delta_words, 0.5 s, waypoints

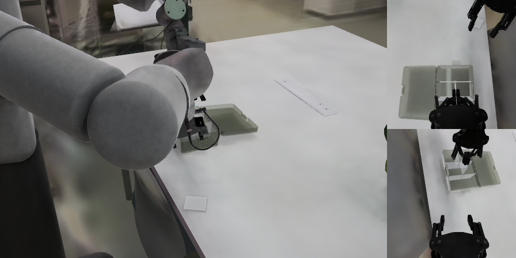R -14 506 814, 7 82 56, 96 -21 19, 57. L -9 520 993, 20 87 -45, -92 0 -40, 1. Camera 613, 0 51 86, 100 0 0

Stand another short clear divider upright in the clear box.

R right 0 open 1 L down 15 away 1 tipaway 0 close 1
